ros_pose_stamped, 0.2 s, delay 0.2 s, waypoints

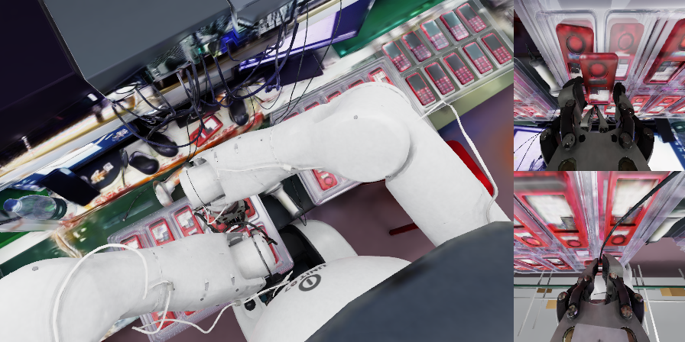R 277 63 51, -33 2 -94, -3 -100 -1, 7. L 204 76 49, 5 -1 -100, 4 100 -1, 49. Camera 235 25 849, 16 -10 -98, -51 -86 0
right_pose: {position: {x: 0.2767, y: 0.0631, z: 0.0511}, orientation: {x: -0.986, y: 0.016, z: 0.166, w: 0.007}}
right_gripper: {position: 0.0065}
left_pose: {position: {x: 0.2036, y: 0.0762, z: 0.0490}, orientation: {x: 0.019, y: 1.000, z: -0.005, w: 0.024}}
left_gripper: {position: 0.0488}

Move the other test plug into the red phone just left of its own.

right_pose: {position: {x: 0.2770, y: 0.0631, z: 0.0512}, orientation: {x: -0.986, y: 0.016, z: 0.167, w: 0.007}}
right_gripper: {position: 0.0000}
left_pose: {position: {x: 0.2084, y: 0.0750, z: 0.0500}, orientation: {x: 0.019, y: 0.999, z: -0.006, w: 0.030}}
left_gripper: {position: 0.0071}
